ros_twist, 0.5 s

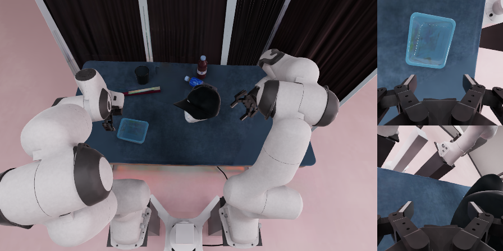R 435 -250 173, -54 74 -41, 34 63 69, 85. L 369 338 191, 2 -1 -100, -100 -2 -2, 74. Camera -149 14 1092, 49 -2 -87, 0 -100 3

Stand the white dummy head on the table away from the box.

right_twist: {linear: {x: 0.054, y: 0.008, z: -0.061}, angular: {x: 0.04, y: 0.48, z: -0.54}}
right_gripper: {position: 0.085}
left_twist: {linear: {x: 0.012, y: 0.031, z: -0.046}, angular: {x: 0.00, y: 0.00, z: 0.02}}
left_gripper: {position: 0.074}
